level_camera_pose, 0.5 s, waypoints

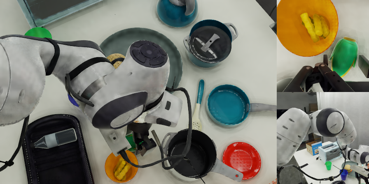R -12 891 225, -8 97 -22, -49 15 86, 58. Camera 918, 0 93 38, 100 0 0
R497723306492597478451515586058

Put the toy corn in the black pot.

R497723306491597479450514585014
